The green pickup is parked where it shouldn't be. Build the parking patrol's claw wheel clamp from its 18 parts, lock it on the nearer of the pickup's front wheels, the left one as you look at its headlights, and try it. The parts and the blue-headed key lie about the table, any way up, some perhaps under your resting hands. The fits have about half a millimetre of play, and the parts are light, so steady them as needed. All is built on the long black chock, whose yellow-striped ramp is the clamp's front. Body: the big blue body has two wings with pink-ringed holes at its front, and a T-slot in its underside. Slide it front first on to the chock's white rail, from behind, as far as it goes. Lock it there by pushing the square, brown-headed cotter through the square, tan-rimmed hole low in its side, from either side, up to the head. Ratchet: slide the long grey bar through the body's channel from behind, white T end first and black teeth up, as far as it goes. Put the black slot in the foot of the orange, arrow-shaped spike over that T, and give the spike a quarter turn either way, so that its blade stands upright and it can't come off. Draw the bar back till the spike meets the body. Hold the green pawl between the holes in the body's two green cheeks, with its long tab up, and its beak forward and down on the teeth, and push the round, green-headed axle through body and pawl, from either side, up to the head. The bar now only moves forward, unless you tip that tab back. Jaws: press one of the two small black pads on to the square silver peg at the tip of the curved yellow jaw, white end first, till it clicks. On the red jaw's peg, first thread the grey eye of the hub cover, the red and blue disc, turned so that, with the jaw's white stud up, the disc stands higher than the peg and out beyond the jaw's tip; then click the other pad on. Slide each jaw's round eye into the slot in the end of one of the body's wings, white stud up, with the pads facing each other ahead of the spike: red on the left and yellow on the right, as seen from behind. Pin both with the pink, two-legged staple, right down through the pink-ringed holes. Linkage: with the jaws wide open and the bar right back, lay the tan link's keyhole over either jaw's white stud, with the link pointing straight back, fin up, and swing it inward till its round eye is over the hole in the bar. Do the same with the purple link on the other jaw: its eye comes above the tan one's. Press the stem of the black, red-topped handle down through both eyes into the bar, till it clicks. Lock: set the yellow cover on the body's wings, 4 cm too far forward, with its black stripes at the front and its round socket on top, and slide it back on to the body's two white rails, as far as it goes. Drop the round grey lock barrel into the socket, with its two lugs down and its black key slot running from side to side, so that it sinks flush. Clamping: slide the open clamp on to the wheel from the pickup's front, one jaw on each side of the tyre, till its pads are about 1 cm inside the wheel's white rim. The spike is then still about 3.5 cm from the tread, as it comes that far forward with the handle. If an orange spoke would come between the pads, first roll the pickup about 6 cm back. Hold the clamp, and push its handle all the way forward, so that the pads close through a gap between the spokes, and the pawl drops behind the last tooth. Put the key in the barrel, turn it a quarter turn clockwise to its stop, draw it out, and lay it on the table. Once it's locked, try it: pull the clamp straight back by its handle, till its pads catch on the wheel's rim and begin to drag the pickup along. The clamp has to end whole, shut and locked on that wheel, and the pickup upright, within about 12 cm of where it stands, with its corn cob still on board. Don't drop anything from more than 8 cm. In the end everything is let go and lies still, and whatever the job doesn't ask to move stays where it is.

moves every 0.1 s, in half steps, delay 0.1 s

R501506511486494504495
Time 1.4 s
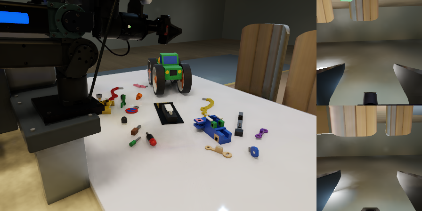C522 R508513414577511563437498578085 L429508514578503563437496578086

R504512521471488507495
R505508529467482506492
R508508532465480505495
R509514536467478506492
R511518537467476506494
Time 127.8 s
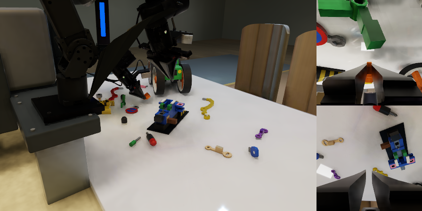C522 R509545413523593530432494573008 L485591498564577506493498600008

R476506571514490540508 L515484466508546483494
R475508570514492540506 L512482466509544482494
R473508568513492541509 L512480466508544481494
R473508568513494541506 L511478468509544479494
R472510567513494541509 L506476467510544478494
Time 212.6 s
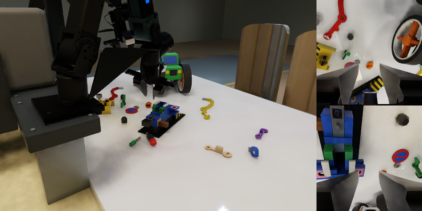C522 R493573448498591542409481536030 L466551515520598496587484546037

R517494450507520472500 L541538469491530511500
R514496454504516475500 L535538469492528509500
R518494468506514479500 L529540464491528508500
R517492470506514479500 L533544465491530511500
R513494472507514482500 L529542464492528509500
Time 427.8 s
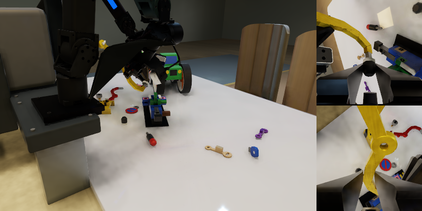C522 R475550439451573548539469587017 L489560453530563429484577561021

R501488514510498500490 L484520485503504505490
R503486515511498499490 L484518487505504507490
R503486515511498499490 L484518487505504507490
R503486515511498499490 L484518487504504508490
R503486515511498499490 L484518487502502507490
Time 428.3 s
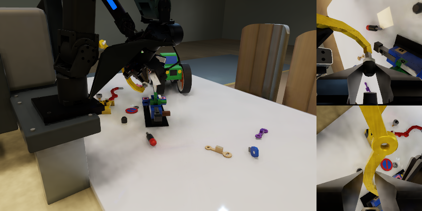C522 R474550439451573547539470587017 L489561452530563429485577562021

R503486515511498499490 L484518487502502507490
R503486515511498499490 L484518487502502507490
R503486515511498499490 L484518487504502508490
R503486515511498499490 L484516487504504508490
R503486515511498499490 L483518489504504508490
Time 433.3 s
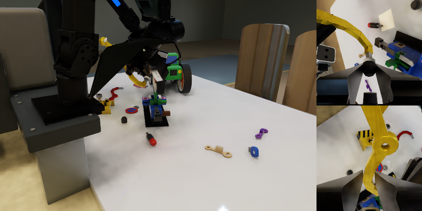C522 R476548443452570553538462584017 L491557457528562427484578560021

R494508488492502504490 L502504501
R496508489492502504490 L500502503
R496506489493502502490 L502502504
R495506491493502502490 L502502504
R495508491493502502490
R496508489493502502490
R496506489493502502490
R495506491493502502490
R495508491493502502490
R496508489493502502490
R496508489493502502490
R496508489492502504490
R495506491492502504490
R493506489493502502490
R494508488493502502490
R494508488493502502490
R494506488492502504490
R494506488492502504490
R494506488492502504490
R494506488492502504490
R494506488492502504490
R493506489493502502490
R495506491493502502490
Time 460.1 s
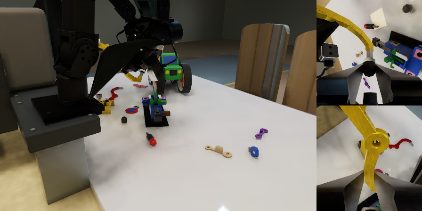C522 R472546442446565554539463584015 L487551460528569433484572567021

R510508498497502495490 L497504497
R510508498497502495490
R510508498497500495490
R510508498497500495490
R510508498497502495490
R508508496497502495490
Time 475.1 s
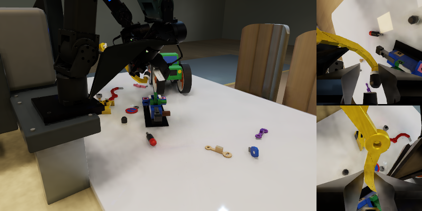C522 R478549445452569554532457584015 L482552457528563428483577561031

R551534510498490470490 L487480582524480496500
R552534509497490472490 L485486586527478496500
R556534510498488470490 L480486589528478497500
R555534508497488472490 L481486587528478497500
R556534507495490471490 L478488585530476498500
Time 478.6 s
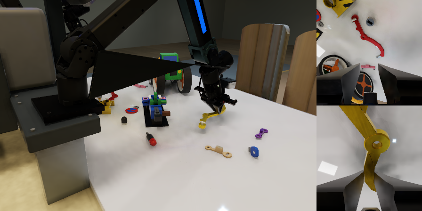C522 R556589454531590530439495579015 L424546513533592519421516560031

R510508490494502495490 L502484530513492497500
R505508491495502496490 L502484530513492497500
R503508490494504498490 L502484530513492497500
R503508490494504498490 L502484530513492497500
R502508488494504498490 L502484530513492497500
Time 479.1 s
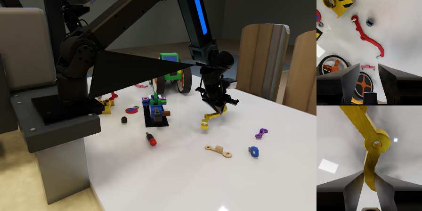C522 R557590454533590530438496579015 L424546514533592520421516559031

R500508490496504499490 L500488523510494500500
R500508490496504499490 L501492514506498499500
R500508490496504499490 L501496508
R500508490494504498490 L501496506
R500508490494504498490 L502496504
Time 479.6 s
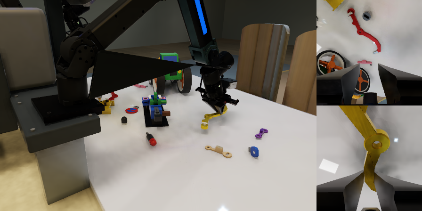C522 R557590454533590530438497579015 L423545516533591525420514558031

R501506493 L502496504
R499506494 L502496504
R499508494 L502496504
R499506494 L500496503
R499506494
R499506494
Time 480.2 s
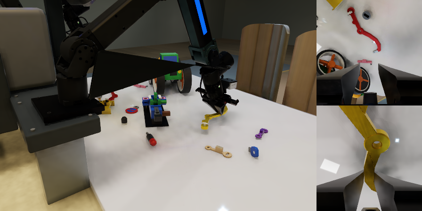C522 R557590453534590529439498579015 L424544517533591525420513558031

R501506496
R501506496
R499506494
R499506494
R501506496
R501514496
R501522496
R501522496
R504514495
R505510497
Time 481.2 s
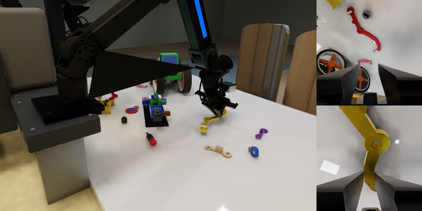C522 R557593453533590528439498579015 L424544517533591525420513558031

R504514498
R505518497
R504518495
R504512495
R504506495
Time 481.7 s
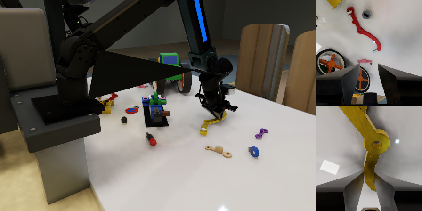C522 R557595453533590529439498579015 L424544517533591525420513558031

R502506494
R502506494
R502506494
R502506494
R499506494
R499506494
R499504494
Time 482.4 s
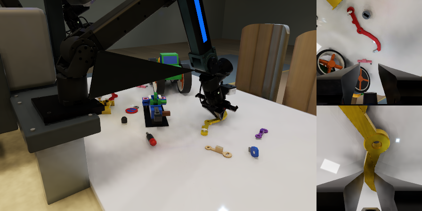C522 R558596453534590529439498579015 L424544517533591525420513558031

R499504494
R498504493
R498504493
R498504493
R497504495497500500516
R497504495497500500516
R497504495499500502511
R494504498
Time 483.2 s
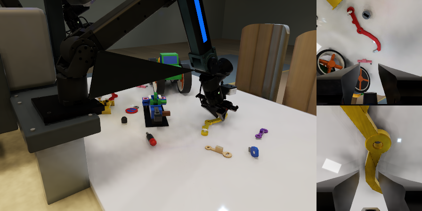C522 R558596453535590528439499580028 L424544517533591525420513558031

R494504498
R494504498
R496504499
R496504499
R496504499
R496502499
R497502500
R497502500
R497502500
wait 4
R493476499
R490452497502498501500
R504454508495486503500
R519472518491476505500
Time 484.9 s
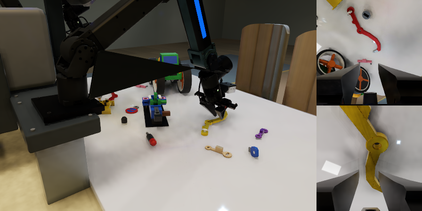C522 R557592452533590527438499579029 L424544517533591525420513558031

R513492513489478507500
R503506505487480510500
R505506504490480510500
R505502507491480508500
R503504505492482507500
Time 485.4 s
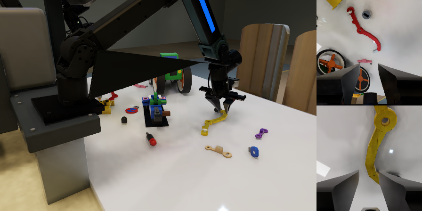C522 R561589455525594525427501568029 L424544517533591525420513558031

R503502505491480508500
R505500507490476512500
R503498505490476512500
R496502499494486508500
R493504497496494505500
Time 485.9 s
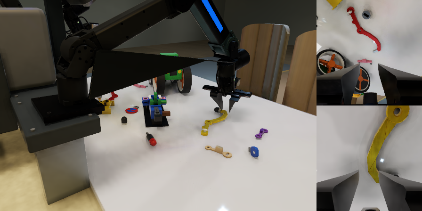C522 R564589457515596522417500556029 L424544517533591525420513558031

R494502501
R496502502
hold
hold
hold
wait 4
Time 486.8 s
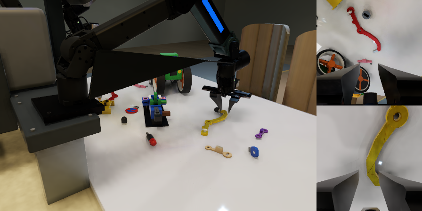C522 R563589457513597522416500554029 L424544517533591525420513558031

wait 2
R502510504502498501500
R503520505504496501500
R502524504
R506518505
R509512505
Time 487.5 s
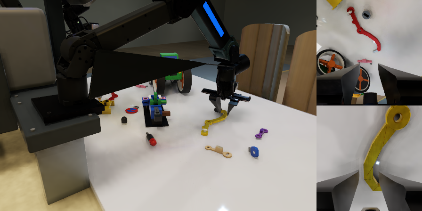C522 R563593458512597523415498553029 L424544517533591525420513558031

R508512506
R506514505
R505514504
R505510504
R503504505
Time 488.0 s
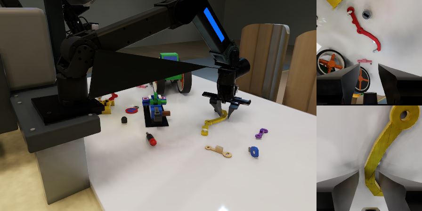C522 R564596459512597523415498553029 L424544517533591525420513558031

R503500503
R503500503501498498477
R503498503501498498477
R502500501501500498489
R503500500501500498492
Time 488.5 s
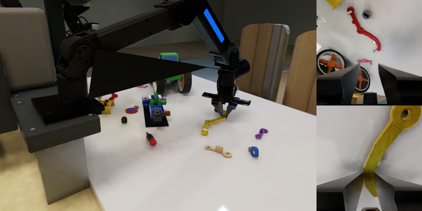C522 R564597459512596524415498552015 L424544517533591525420513558031

R503498500501500498492
R503498500501500498492
hold
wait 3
R499474502 L517502501502516501500
R495450503500498500490 L534502499500532503500
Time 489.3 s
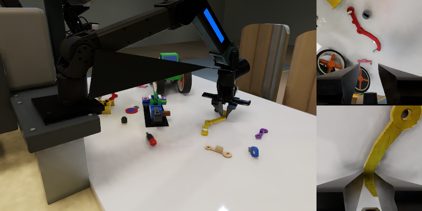C522 R563597459512596524415498552015 L424544517533591525420513559031

R479448526500490500490 L541502500502538501495
R461458551500484500490 L538500497503536500495
R448476558499480502490 L532502498503530500500
R445478556497478500490 L532502498503530500500
R452474553500480497490 L534504496501530498500
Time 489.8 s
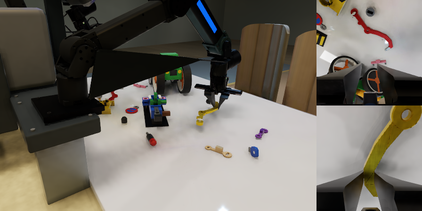C522 R556590467509597524410498543015 L431545517536592517437511577027

R453472552500480497490 L534504496501532498500
R449476551498480499490 L534504496501532498494
R444478547498480499490 L533504494503532497494
R447476547498480499490 L532506492503530497500
R445474546500480497490 L533506494503530497500
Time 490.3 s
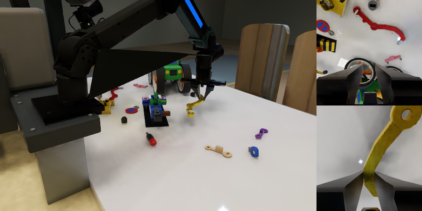C522 R543586479505597526404498527015 L438546517540591509457510590022

R442476543498480499490 L533508494503532497500
R442476543498480499490 L533508494501532496500
R439478541498478499490 L533510491501532496493
R437478539500478497490 L536510491502534494493
R444480534500482497490 L532510490501530496500
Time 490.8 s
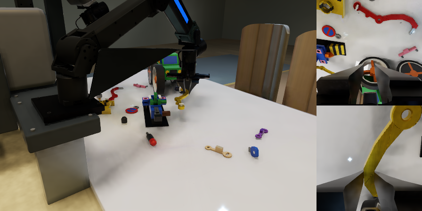C522 R528582489501597526400499510015 L446548516542591501479509597017

R461504523500488497490 L537512489502536494500
R475528508 L543514486503540493500
R492524501 L545518482502544491495
R501514496 L545520482502546491495
L544522481503546490495
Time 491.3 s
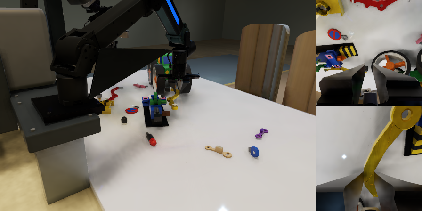C522 R521585493500597526400500502015 L455552514545589491509506599012

R504498501 L543522478502546488500
L542524477503544487500
L542526477503544487500
L541528474501544486500
L540528473501544486500
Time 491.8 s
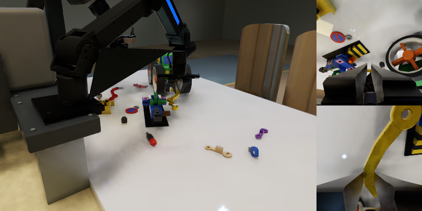C522 R521585494500596526400500502015 L465558511546586479542500591007

L537530471501544486494
L535530469501544483494
L532532467501544483500
L532534467501544483500
L530536465499542482500
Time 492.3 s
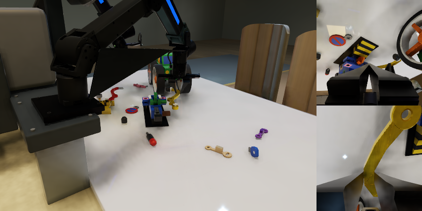C522 R521585493501597526400500502015 L474565506547582466569490572000

L527536463499542482500
L526538462501542480500
L524538460499542479500
L521540458499540479500
L518540458499540479500
